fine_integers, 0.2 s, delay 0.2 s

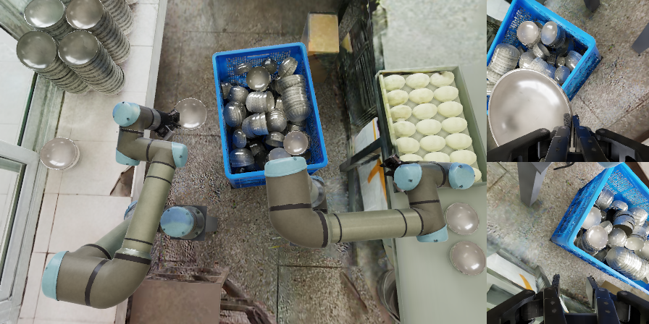R 242 -537 265, 26 21 -94, 72 61 33, 36. L 386 304 279, 25 -24 -94, -67 65 -35, 4. Camera -6 -14 1343, 23 3 -97, 5 -100 -2
24196,-53690,26526,12462,26838,4599,3625,38598,30401,27927,-11535,27320,-4924,433

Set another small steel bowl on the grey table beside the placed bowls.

30628,-42726,29338,7398,29218,5036,3583,39969,16835,27877,-6878,29413,-5266,0
